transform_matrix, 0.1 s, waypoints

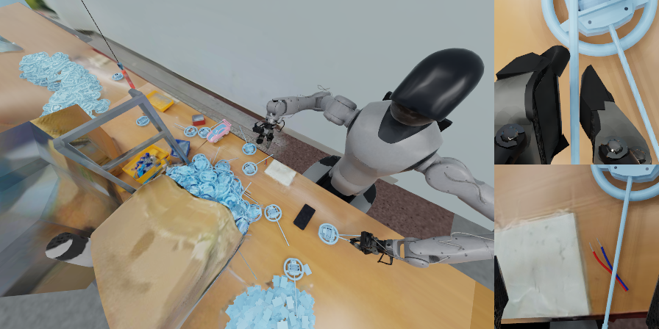R 273 -482 177, 66 32 -68, 5 -93 -38, 79. L 308 237 118, 33 -63 -70, -89 -46 0, 5. Camera 810 -7 1143, -33 -39 -86, -76 65 0
right matrix: 0.751 0.053 0.658 0.273 -0.211 -0.925 0.316 -0.482 0.626 -0.376 -0.683 0.177; gripper: 0.079
left matrix: 0.324 -0.886 0.332 0.308 -0.625 -0.464 -0.628 0.237 0.710 -0.003 -0.704 0.118; gripper: 0.005

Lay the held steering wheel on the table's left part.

right matrix: 0.679 -0.174 0.713 0.255 -0.439 -0.875 0.205 -0.533 0.588 -0.452 -0.671 0.167; gripper: 0.071
left matrix: 0.387 -0.838 0.385 0.296 -0.595 -0.546 -0.589 0.300 0.704 -0.001 -0.710 0.108; gripper: 0.001
